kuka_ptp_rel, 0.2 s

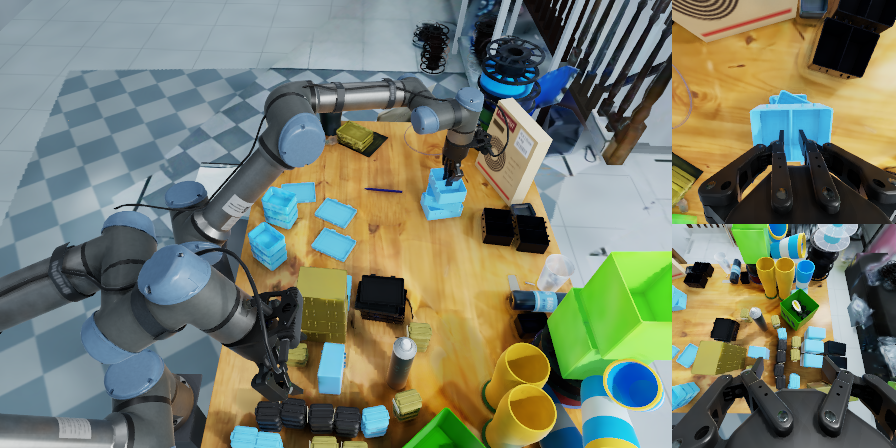R joints -72 -53 -112 -77 81 16, 369 -330 428, 48 -2 -88, -3 -100 1, 88. L joints -70 -136 -53 -80 90 12, 791 406 140, 0 0 -100, 13 -99 0, 24. Camera 426 -635 1159, 0 64 -77, 100 0 0

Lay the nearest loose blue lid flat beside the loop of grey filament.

L: PTP_REL {A1 -0.02, A2 0.16, A3 1.51, A4 -1.67, A5 0.00, A6 -0.02}
L: GRIP(23.9)
